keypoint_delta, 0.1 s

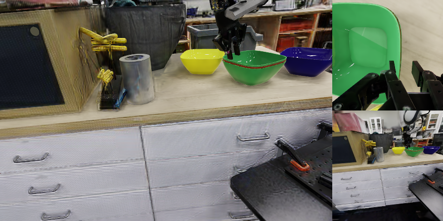R 234 191 758, 27 96 11, -85 29 -43, 30. Camera 320, -4 47 88, 100 7 0

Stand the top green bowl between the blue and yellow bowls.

R503515504506496509498501507
